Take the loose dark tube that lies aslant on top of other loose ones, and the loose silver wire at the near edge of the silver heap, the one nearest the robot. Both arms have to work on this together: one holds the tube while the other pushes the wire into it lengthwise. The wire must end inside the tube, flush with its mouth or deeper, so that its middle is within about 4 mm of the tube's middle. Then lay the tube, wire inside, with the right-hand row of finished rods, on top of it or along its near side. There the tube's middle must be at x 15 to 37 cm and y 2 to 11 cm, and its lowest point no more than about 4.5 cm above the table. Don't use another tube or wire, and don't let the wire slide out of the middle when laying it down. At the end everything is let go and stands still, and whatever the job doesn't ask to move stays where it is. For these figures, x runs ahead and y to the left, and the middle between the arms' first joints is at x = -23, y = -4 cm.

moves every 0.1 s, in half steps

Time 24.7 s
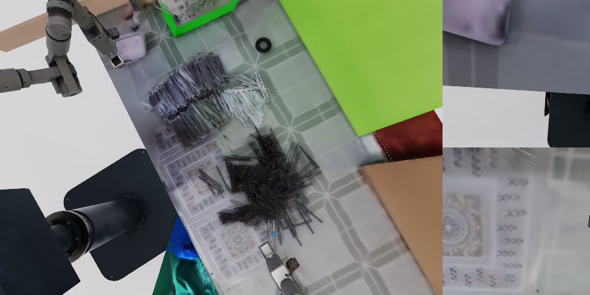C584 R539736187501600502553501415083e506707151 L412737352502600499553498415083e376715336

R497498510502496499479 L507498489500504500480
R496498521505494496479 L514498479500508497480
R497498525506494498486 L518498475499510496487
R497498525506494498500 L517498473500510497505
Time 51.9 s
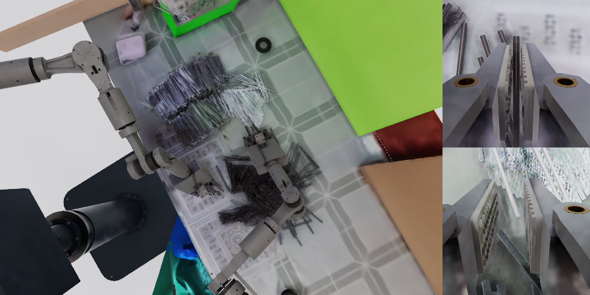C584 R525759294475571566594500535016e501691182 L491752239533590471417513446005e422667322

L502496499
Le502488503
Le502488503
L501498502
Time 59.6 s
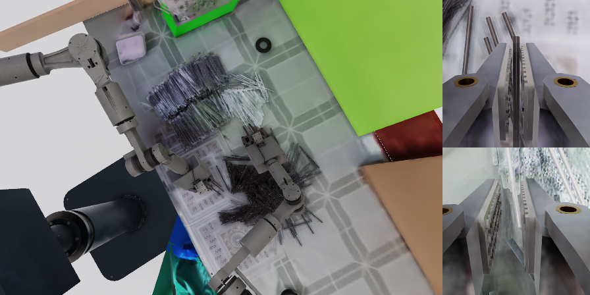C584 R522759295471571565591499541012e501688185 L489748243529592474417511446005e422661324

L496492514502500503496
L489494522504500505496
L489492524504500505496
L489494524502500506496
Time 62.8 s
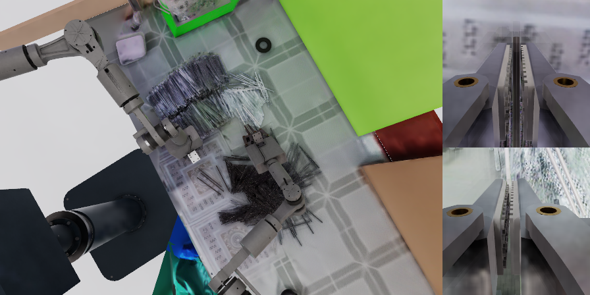C584 R522758294471571565591500541002e501688184 L475758271508599488416500446005e419663332

R501498502 L498510501
R500498500 L498510501
L498506501
R500496500500500500496
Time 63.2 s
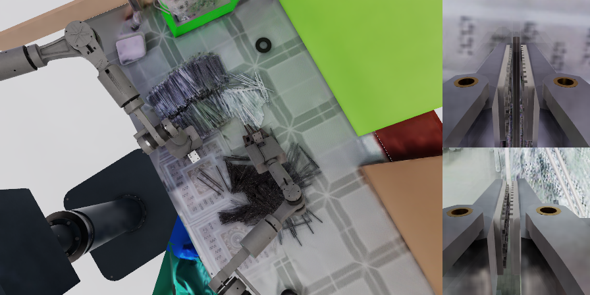C584 R522757294471571564591500541002e501688184 L475759272508599488416500446005e418664332

R500494500
R501492502
R501492502
R500494500
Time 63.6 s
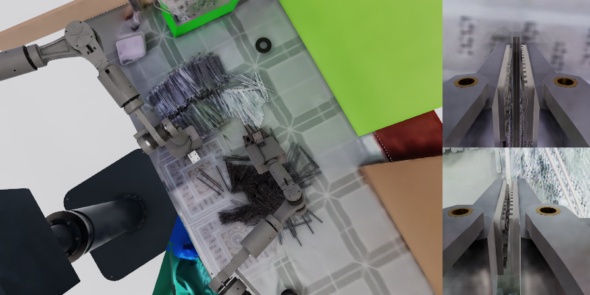C584 R522757294471571564591500541002e502688184 L475759272508599488416500446005e418664332

R502496499
R502496499
R500494500
R498494501
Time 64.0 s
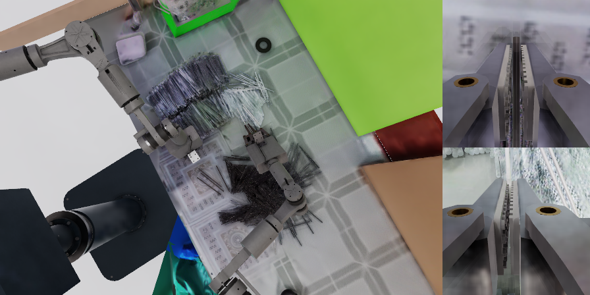C584 R522755294471571564591500541002e502688184 L475759272508599488416500446005e418664332

R500494500
R500494500
R500494500
R500496500
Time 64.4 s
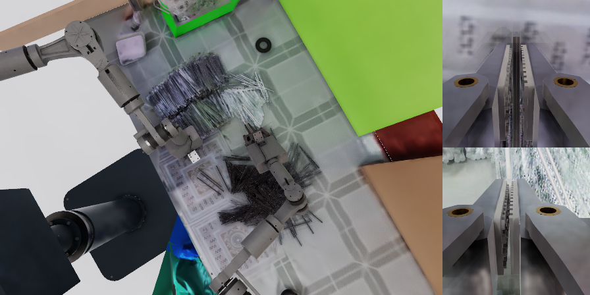C584 R522754295471571565591500541002e502688184 L475759272508599488416500446005e418664332

R500496500
R500494500
R500496500
hold
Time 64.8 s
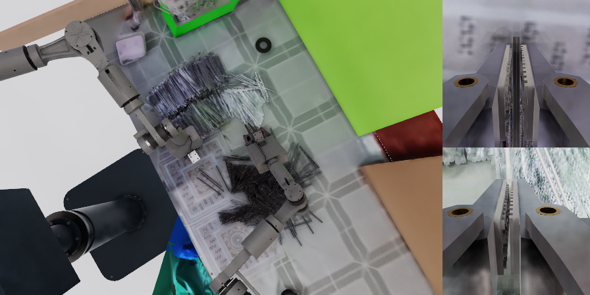C584 R522753294471571565591500541002e502689183 L475759272508599488416500446005e418664332

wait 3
R497492492499498498499
R490482485
R489480483 L500502500
R491482482498498497499
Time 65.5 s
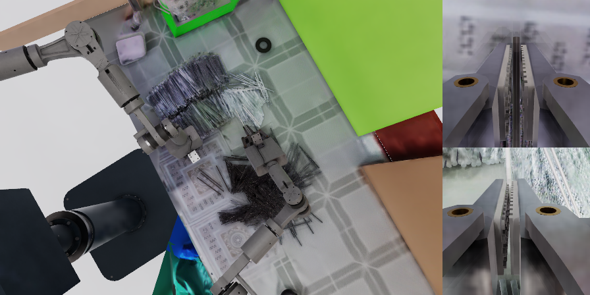C584 R520750292471572563591499542002e502692180 L475759272508599488416500446005e418664332

R491482482
R489480483496498498499
R491482482 L500502500
R494486489
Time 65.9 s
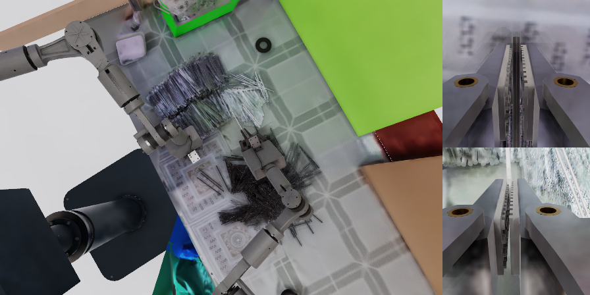C584 R518746288471573561590499543002e503694176 L475760272508599488416500446005e418664332

R492492486
R488492479499500498499 L500502500
R487492474496498498499
R486492476
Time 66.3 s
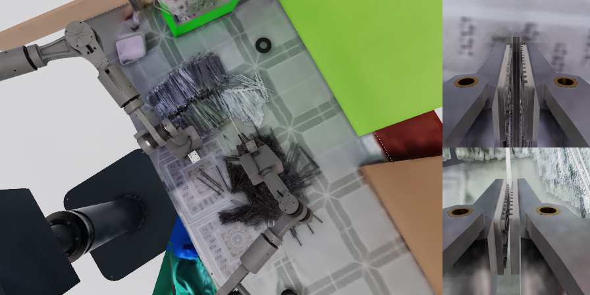C584 R516744284471575560590500544002e504696173 L475760272508599488416500446005e418664332

R487492477498498497499 L500502500
R487492477
R487490477499500498499 L500502500
R489492480497500500499 L500504500
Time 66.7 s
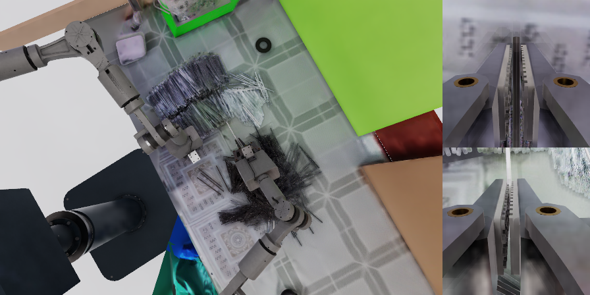C584 R513742279472576559590499544002e504699168 L475760271508599488416500446005e418664332

R488496482
R485494478498498497499
R486496476
R487496477499498498499
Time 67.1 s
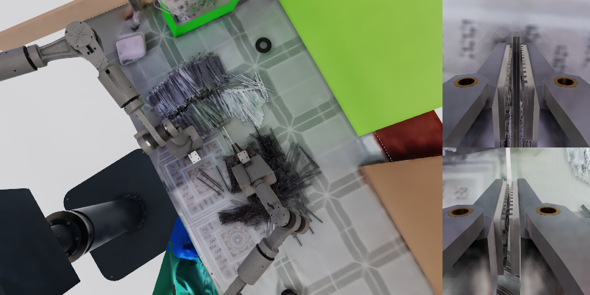C584 R510741275472577557589499545002e504701165 L476760271508599488416500446005e418664332

R486496476497498500499
R486494476
R486496476498500497499
R488498479
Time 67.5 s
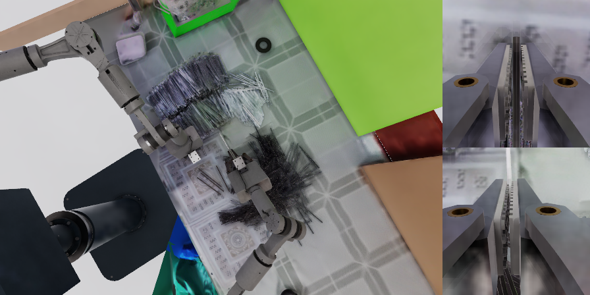C584 R507740270473579556589499545002e505703162 L476760271508599488416500446005e418664332

R487498480497498500499
R487500477
R486498476499498498499
R484500474498498497499
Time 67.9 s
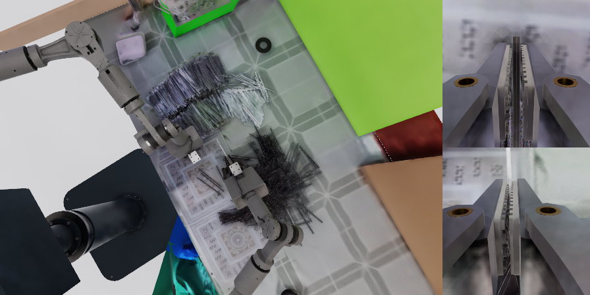C584 R504740265473580554589499546002e504704158 L476760271508599488416500446005e418664332

R486500476e493512491
R486500476497500500499e491512492
R487500474497500500499
R487498480
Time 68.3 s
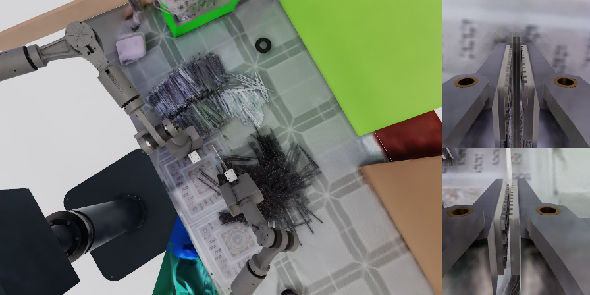C584 R501740260473581552588499547002e503706156 L476760271508599488416500446005e418664332

R489502480498498497499
R487506477
R484508477497498500499
R486508476
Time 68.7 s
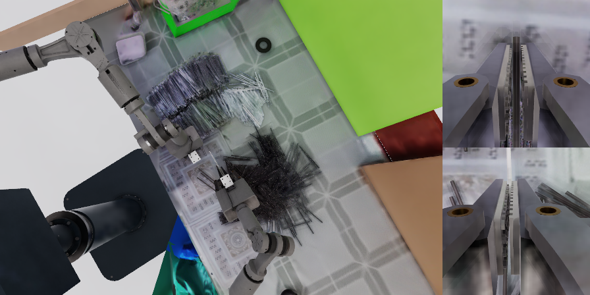C584 R498741255473582550588499548002e503708153 L476760271508599488416500446005e418664332

R487506477496500498499
R486508476
R485506478
R488508479499498498499
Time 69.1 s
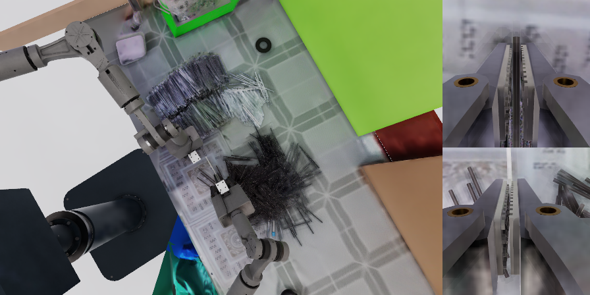C584 R496742250474583549588499548002e502710149 L476760271508599488416500446005e418664332

R492512486
R494516492
R495516494
R495514494
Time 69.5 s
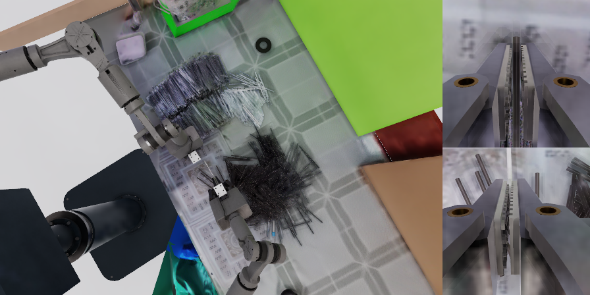C584 R494745248474584548587499549002e501711147 L476760271508599488416500446005e418664332

R493514495
R495512497
R496510498
R498510497
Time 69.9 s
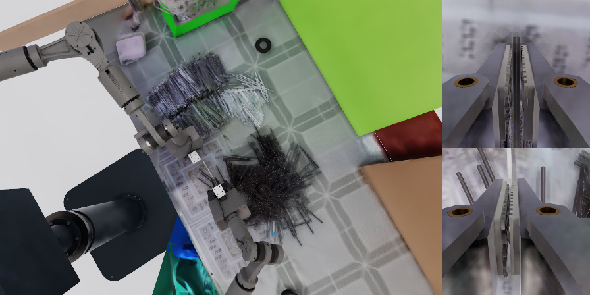C584 R493748247474584548587499549002e500712146 L476760271508599488416500446005e418664332

R498508497
R498508497
R498508497
R496506498
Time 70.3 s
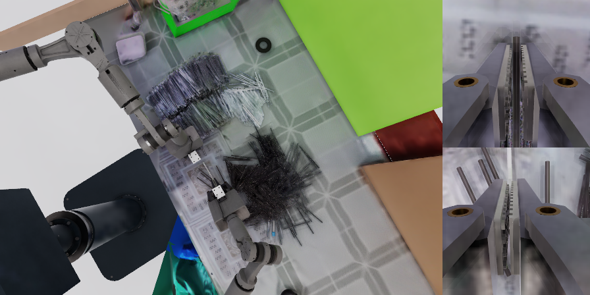C584 R493749246474584548587499549002e499713145 L476760271508599488416500446005e418664332

R496504498
R497504500
R499506498
R499504498
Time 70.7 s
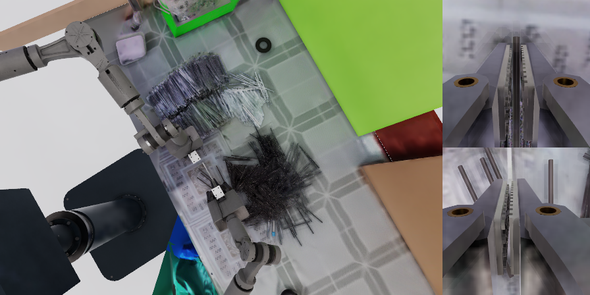C584 R493750246474584548587499549002e499714144 L476760271508599488416500446005e418664332

R498504497
R499504498
R499504498
R497504500
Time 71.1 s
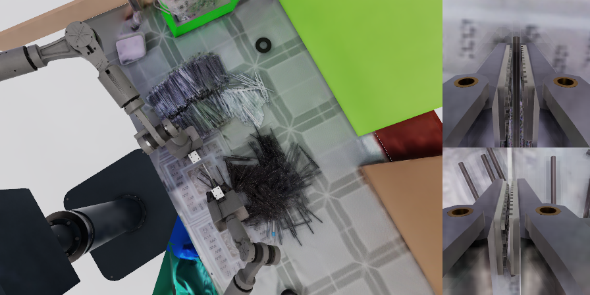C584 R492751246474584548587499549002e498714143 L476760271508599488416500446005e418664332

R497504500
R499504498
R499504498
R499504498
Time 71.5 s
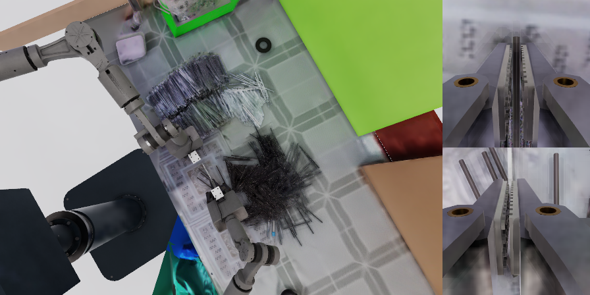C584 R492752246474584548587499549002e498714143 L476760271508599488416500446005e418664332

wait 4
L498502501
L498504501
L500506500
L500506500
L498508501
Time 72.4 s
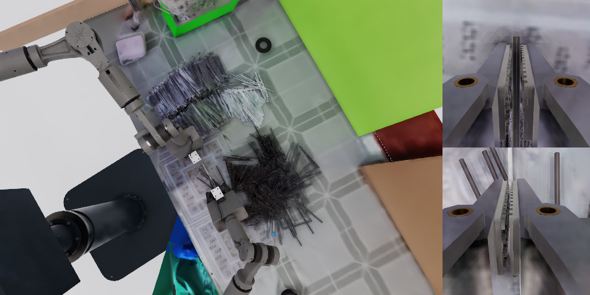C584 R492752245474584548587499549002e498714143 L476760271509599488416501446005e418665332

L498508501
L498506501
L498504501
L498502501
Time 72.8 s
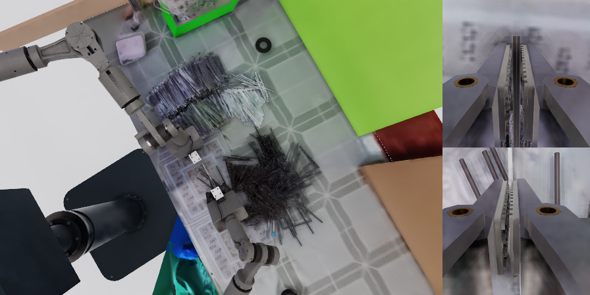C584 R492752245474584548587499549002e498714143 L476760271509599488415501447005e418665332

L498504501
L497504502
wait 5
R497502502497498500499
R495502507
R495500509 L498502501
R495502507
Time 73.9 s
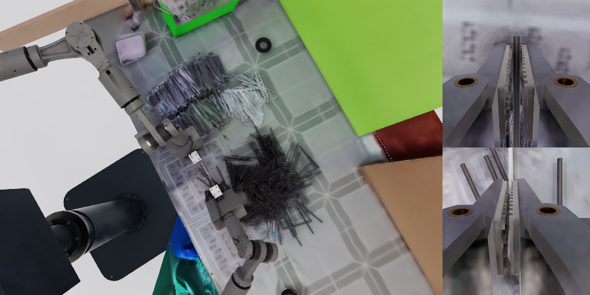C584 R491753247474584547587499550002e498714144 L476761271509599488415501447005e418665332

R497502505501498502499
R497502505 L498502501
R498502504
R498500504 L498500501
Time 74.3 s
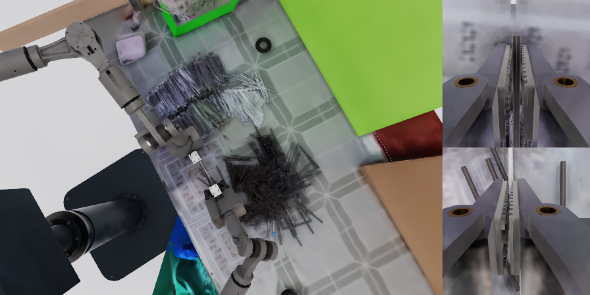C584 R490753247473584547586500550002e497714145 L476761271509599488415501447005e418665332

R498502504
R497502502500498500499
R497500502
R498502504
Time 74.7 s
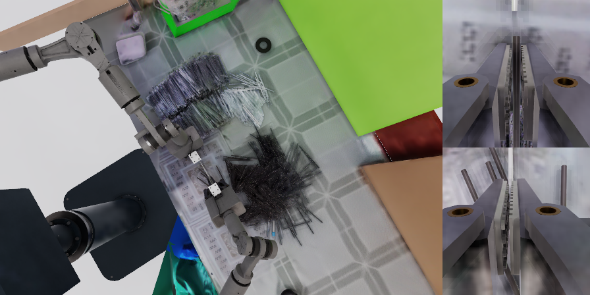C584 R490754248472584547586500551002e497714146 L476761271509599488415501447005e418665332

R498502504
R498502504500498500499
R498502504
R498500504
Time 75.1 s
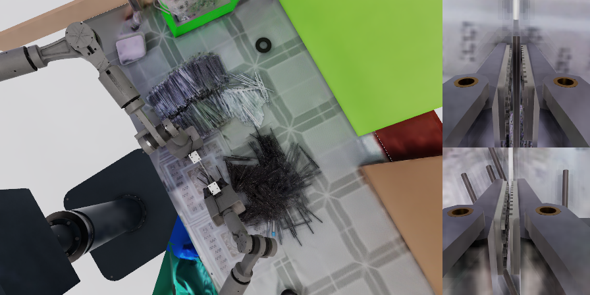C584 R489754249472584546585500552002e497714147 L476761271509599488415501447005e418665332

R495500504
R497500502
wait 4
R501502502
R500504503
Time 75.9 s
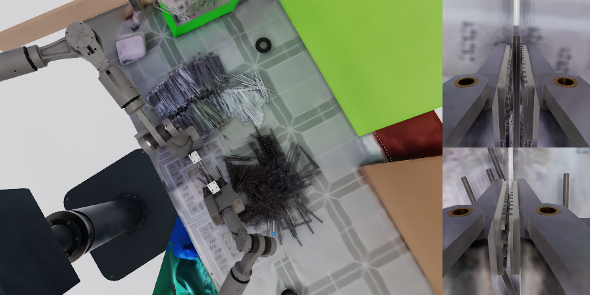C584 R489754249472584546585500552002e497714147 L476761271509599488415501447005e418665332

R498506501
R498506501
R501504502
R501504502
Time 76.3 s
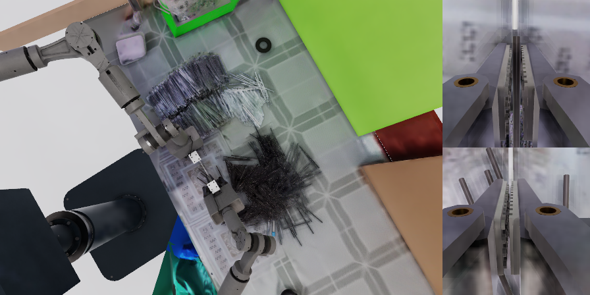C584 R489755250472584546585500552002e497714147 L476761271509599488415501447005e418665332

R500504503
R498506501
R500504500
R501502502
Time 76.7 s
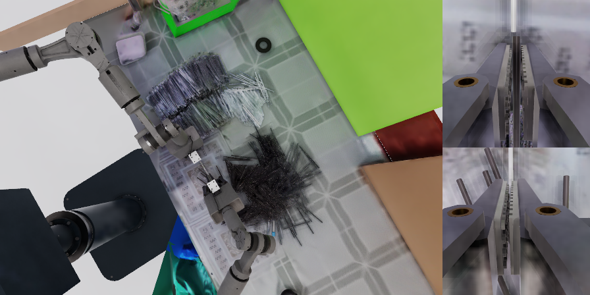C584 R489755250472584547585500552002e496715147 L476761271509599488415501447005e418665332

hold
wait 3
R500502500
R499504498
R497504500
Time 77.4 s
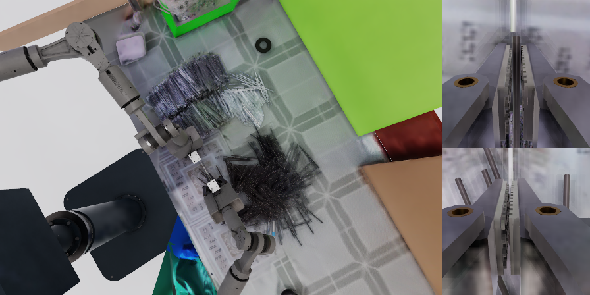C584 R489756250472584547585500552002e496715147 L476761271509599488415501447005e418665332

R497504500
R497504500
R499506498
R500504500
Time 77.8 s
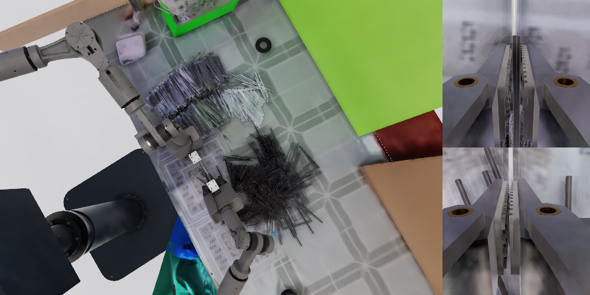C584 R488757251472584547585499552002e496715147 L476761271509599488415501447005e418665332

hold
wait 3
R499502498
R498504497
R499504498
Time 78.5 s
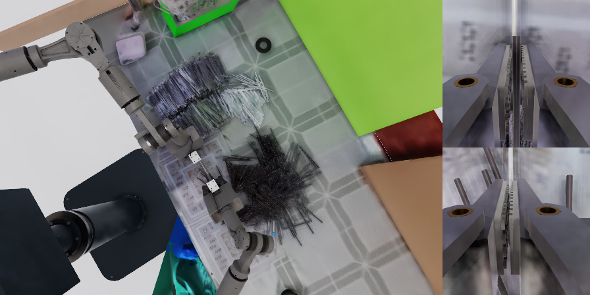C584 R488757251472584547586499552002e496715147 L476761271509599488415501447005e418665332

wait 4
R499500498
R498500497
hold
hold
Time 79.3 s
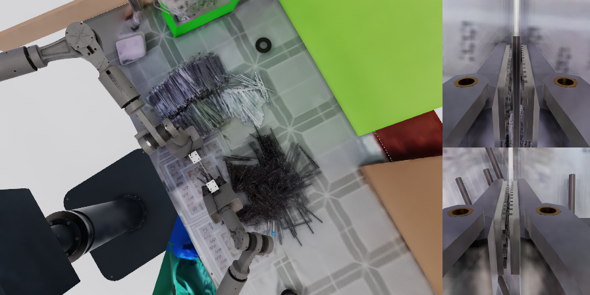C584 R488757251472584547585499552002e495716147 L476761271509599488415501447005e418665332

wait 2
R497500502
R497500505
R497496505
R497494502
R498494501
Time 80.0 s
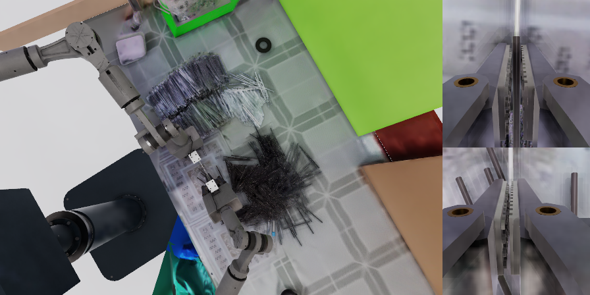C584 R488758250472584546586500551002e495716147 L476761271509599488415501447005e418665332

R500494500
R500496500504498502499 L500496500497500500496
R500496503508498504499 L498492501493500498496
R500498503509500505499 L498492501492500496496
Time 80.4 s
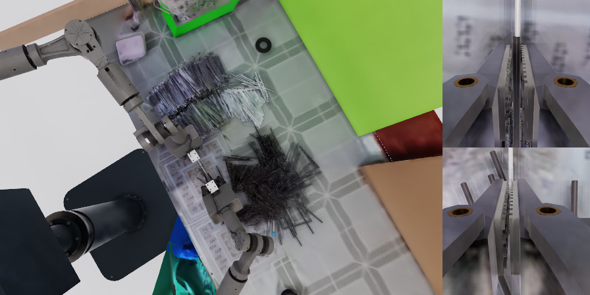C584 R487756251470582549585499553002e495716146 L475760272509599485416500447005e417665334

R500500500511502507499 L500490500493500495496
R500500500507502505499 L501494502
R499500498505500503499 L500494500496500498496
R498498501508500504499 L500492500495500497496
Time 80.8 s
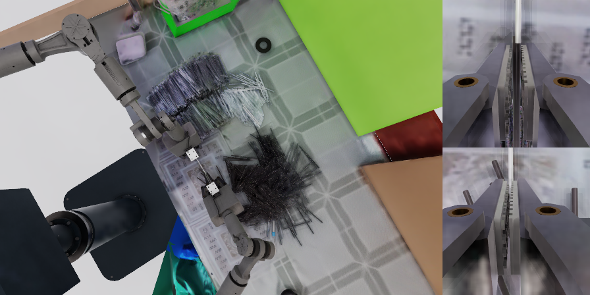C584 R487756251468578553585499553002e493718143 L475759272511598482415500447005e415666337

R500500500505500503499 L501494502
R500500500505500503499 L501494502496500498496
R501500502505500503499 L502492499495500497496
R500500500505500503499 L500494500495498497496
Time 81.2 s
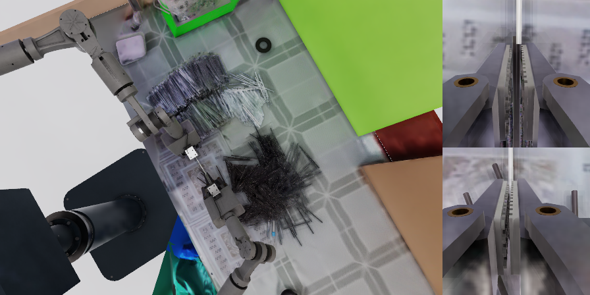C584 R487756251465574557585499553002e492719141 L475758272513597479415500447005e414666340

hold
R498500501
R498500504
R498500504
R498500504
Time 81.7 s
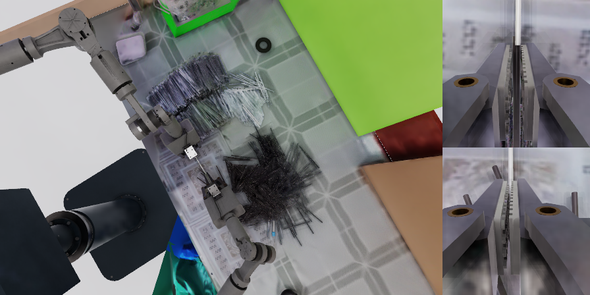C584 R486756252465574558585499553002e491720140 L475758272514597478415500447005e413666341

R498500504
R497500505
R497500505
R498498504
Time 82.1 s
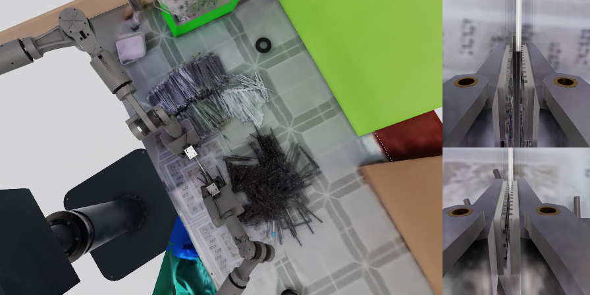C584 R486756252465574558585499553002e491720141 L475758272514597478415500447005e413666341

R498498504
R498500504
hold
hold
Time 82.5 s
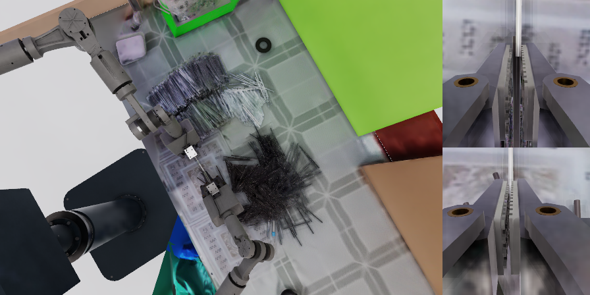C584 R485756253465574558585499553002e491720141 L475758272514597478416500446005e413666341

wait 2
R503500495
R508498488
R509498485
R509500485
R508500488
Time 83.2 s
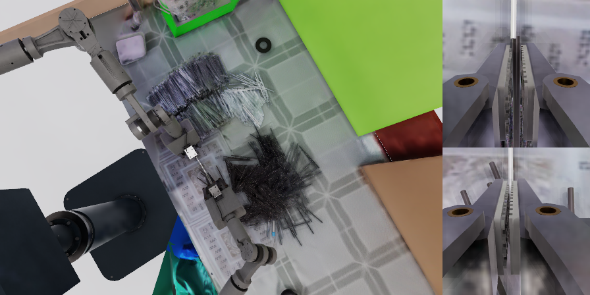C584 R488756251465574558585499552002e491719139 L475758272514597478416500446005e413666341

R507500489
R505500491
R505500493
R503500495496500498499 L500504500504500502496
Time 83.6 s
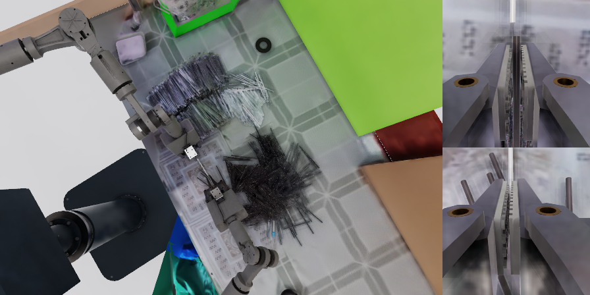C584 R489756249465574558585499552002e492719138 L475758272513597478416500446005e413666341

R502500496495500497499 L500506500507500505496
R503500498495500497499 L500508500507502505496
R503500498495500497499 L502506499505502503496
L500504497
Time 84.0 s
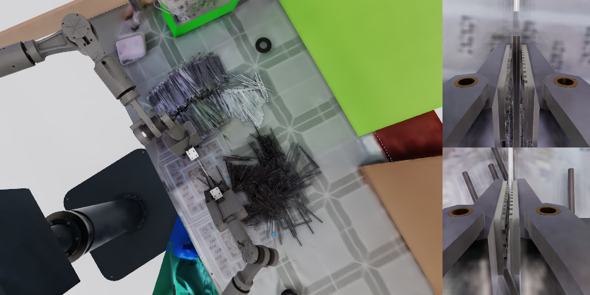C584 R489756248467577555585500552002e493718139 L475759272511598482416499446005e415666337

R500500500496500498499 L500504497504500502496
R502500499495500497499 L500504500
R503498500495500497499 L500504500504500502496
R502500499 L500506500505500503496
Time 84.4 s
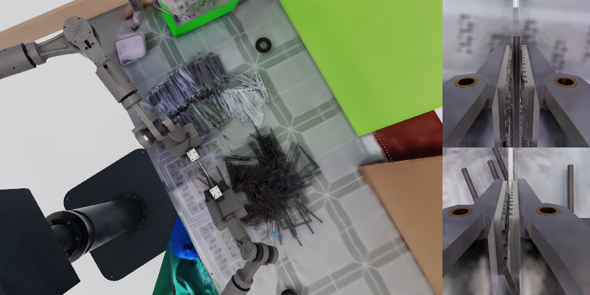C584 R489756248468579552585500552002e495717141 L475760272509598485415500447005e417665335

R502500499496500498499 L500506497
R502500499495500497499 L500504497504500502496
hold
R498502501 L500502500
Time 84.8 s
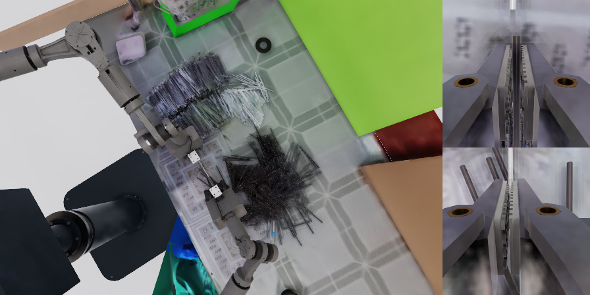C584 R490756248470581550585500552002e495716142 L475761271508599487415500447005e418665332

R498504501
R500504503 L500504500
R498502504
R497502502
